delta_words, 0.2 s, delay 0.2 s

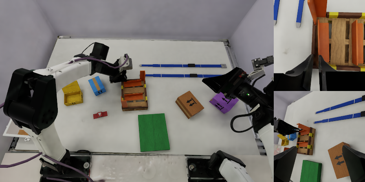R 294 490 287, -46 29 84, 74 65 17, 91. L -64 632 394, 77 62 12, 12 4 -99, 9. Camera 706, -1 89 45, 100 1 0

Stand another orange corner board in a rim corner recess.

R right 0 open 1 L left 1 down 18 near 3 tipnear 2 tipleft 1 close 1
